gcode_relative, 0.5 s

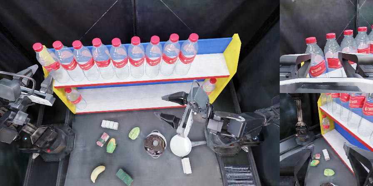R 25 -76 489, 42 85 -31, 88 -47 -11, 53. L 148 308 537, 96 -28 -1, -28 -95 -13, 53. Camera -169 -8 1038, 41 0 -91, -3 -100 -1

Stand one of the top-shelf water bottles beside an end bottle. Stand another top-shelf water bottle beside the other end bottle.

T1 G91 G1 X42.8 Y-28.7 Z17.1 A2.8 B-3.1 C-5.3 S51.8
T2 G91 G1 X4.8 Y24.9 Z10.4 A-4.5 B0.9 C4.5 S52.3
